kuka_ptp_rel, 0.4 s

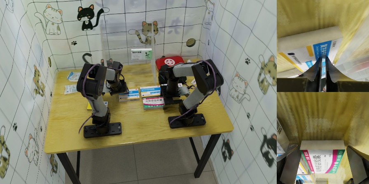R joints 23 71 31 -50 0 114, 147 -132 16, -1 0 -100, -100 2 1, 86. L joints -22 79 34 -24 6 -111, 242 77 30, 29 -22 -93, 95 0 30, 6. Camera -692 134 1069, 66 -9 -74, -13 -99 0

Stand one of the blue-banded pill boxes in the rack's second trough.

R: GRIP(87.0)
L: PTP_REL {A1 -0.41, A2 -1.57, A3 -1.14, A4 -0.39, A5 -0.13, A6 -0.38}
